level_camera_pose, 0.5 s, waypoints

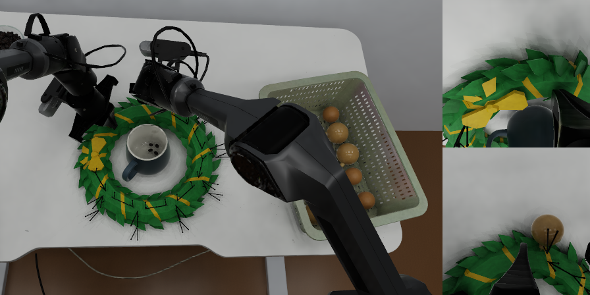R -15 760 466, 5 86 50, 100 -2 -6, 68. L -139 805 409, 32 95 3, 42 -17 89, 0. Camera 850, 11 90 41, 99 -12 0
R496690367505586550600498494068 L465701352532595503542483589000

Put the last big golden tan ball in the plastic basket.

R498702374504586550600499493069 L464705351531595501543485589000
